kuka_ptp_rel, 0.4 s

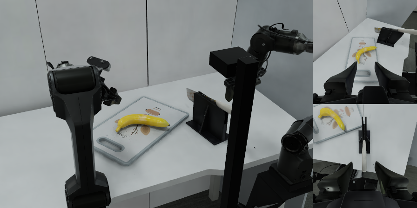R joints 33 59 -48 -9 66 23, 195 -221 203, 32 6 -94, 19 -98 0, 59. L joints -4 84 -54 -59 47 91, 336 137 198, 39 -65 -65, -86 -51 0, 49. Camera -663 412 800, 79 -33 -52, -39 -92 0

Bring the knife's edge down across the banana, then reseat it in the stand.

R: PTP_REL {A1 0.03, A2 -0.08, A3 -0.09, A4 -0.02, A5 0.12, A6 0.01}
R: GRIP(59.7)
L: GRIP(50.0)
